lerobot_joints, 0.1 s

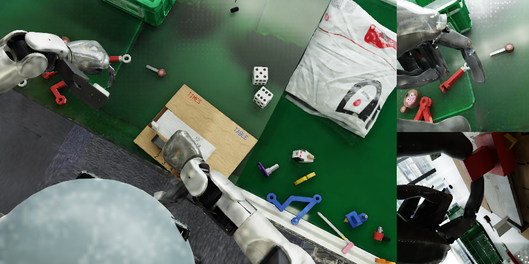R joints -46 0 83 -71 82 23 -6, 328 51 55, 41 -8 -91, 21 98 1, 21, tips 91 102 103, 39 136 132, 15 103 70, -4 109 76, -20 104 68. L joints -36 50 -36 -93 -23 -46 -6, 375 314 165, -26 -16 -95, -89 43 17, 38, tips 96 -103 97, 41 -149 134, 15 -102 70, -3 -112 70, -17 -107 70. Camera 141 -94 1157, 24 13 -96, 47 -88 0
{"right_j1.pos": -46.4, "right_j2.pos": 0.5, "right_j3.pos": 82.5, "right_j4.pos": -70.6, "right_j5.pos": 81.5, "right_j6.pos": 23.3, "right_j7.pos": -6.4, "right_grip.pos": 23, "right_thumb_x.pos": 91.3, "right_thumb_y.pos": 101.6, "right_thumb_z.pos": 103.4, "right_index_x.pos": 39.3, "right_index_y.pos": 136.0, "right_index_z.pos": 132.3, "right_middle_x.pos": 14.8, "right_middle_y.pos": 103.2, "right_middle_z.pos": 69.7, "right_ring_x.pos": -3.6, "right_ring_y.pos": 108.7, "right_ring_z.pos": 76.2, "right_little_x.pos": -19.6, "right_little_y.pos": 104.4, "right_little_z.pos": 68.1, "left_j1.pos": -35.5, "left_j2.pos": 50.2, "left_j3.pos": -36.3, "left_j4.pos": -93.0, "left_j5.pos": -22.7, "left_j6.pos": -45.8, "left_j7.pos": -5.7, "left_grip.pos": 43, "left_thumb_x.pos": 95.7, "left_thumb_y.pos": -102.8, "left_thumb_z.pos": 96.6, "left_index_x.pos": 40.9, "left_index_y.pos": -149.0, "left_index_z.pos": 134.4, "left_middle_x.pos": 15.2, "left_middle_y.pos": -101.6, "left_middle_z.pos": 70.0, "left_ring_x.pos": -2.6, "left_ring_y.pos": -112.0, "left_ring_z.pos": 70.2, "left_little_x.pos": -17.0, "left_little_y.pos": -107.0, "left_little_z.pos": 70.0}

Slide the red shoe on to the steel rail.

{"right_j1.pos": -46.9, "right_j2.pos": 4.0, "right_j3.pos": 82.6, "right_j4.pos": -66.2, "right_j5.pos": 81.5, "right_j6.pos": 22.4, "right_j7.pos": -6.8, "right_grip.pos": 0, "right_thumb_x.pos": 91.4, "right_thumb_y.pos": 101.5, "right_thumb_z.pos": 103.4, "right_index_x.pos": 39.2, "right_index_y.pos": 135.9, "right_index_z.pos": 132.3, "right_middle_x.pos": 14.8, "right_middle_y.pos": 103.2, "right_middle_z.pos": 69.7, "right_ring_x.pos": -3.6, "right_ring_y.pos": 108.7, "right_ring_z.pos": 76.2, "right_little_x.pos": -19.6, "right_little_y.pos": 104.4, "right_little_z.pos": 68.1, "left_j1.pos": -35.5, "left_j2.pos": 50.2, "left_j3.pos": -36.3, "left_j4.pos": -93.0, "left_j5.pos": -22.7, "left_j6.pos": -45.8, "left_j7.pos": -5.7, "left_grip.pos": 48, "left_thumb_x.pos": 95.4, "left_thumb_y.pos": -103.4, "left_thumb_z.pos": 96.5, "left_index_x.pos": 40.9, "left_index_y.pos": -148.8, "left_index_z.pos": 134.4, "left_middle_x.pos": 15.2, "left_middle_y.pos": -101.6, "left_middle_z.pos": 70.1, "left_ring_x.pos": -2.6, "left_ring_y.pos": -112.0, "left_ring_z.pos": 70.2, "left_little_x.pos": -17.0, "left_little_y.pos": -107.0, "left_little_z.pos": 70.0}
